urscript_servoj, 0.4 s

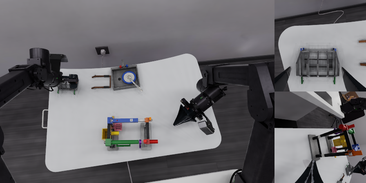R joints 0 129 71 -75 -52 157, 248 -168 96, -44 79 -42, 26 56 78, 0. L joints -3 128 87 -26 3 7, 496 263 55, 34 -7 -94, -20 -98 0, 87. Camera 135 -7 743, 37 -5 -93, -13 -99 0
servoj([0.0032, 2.2453, 1.2415, -1.3151, -0.9120, 2.7372]) # right
rq_move(255) # right
servoj([-0.0573, 2.2300, 1.5268, -0.4546, 0.0514, 0.1253]) # left
rq_move(4) # left

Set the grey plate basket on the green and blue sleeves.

servoj([-0.0609, 2.2558, 1.5307, -0.4401, 0.0523, 0.1235]) # left
rq_move(0) # left
